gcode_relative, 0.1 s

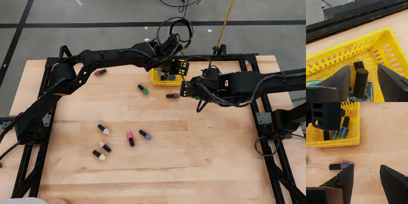R 146 -164 117, 59 19 -78, -1 -97 -24, 28. L 288 -87 56, 41 -44 -80, -45 -86 25, 28. Camera -197 13 742, 42 -1 -91, -2 -100 0

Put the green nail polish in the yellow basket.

T1 G91 G1 X0.0 Y0.0 Z0.0 A0.0 B0.0 C0.0 S28.5
T2 G91 G1 X-0.5 Y0.9 Z11.3 A0.0 B0.6 C0.7 S28.9
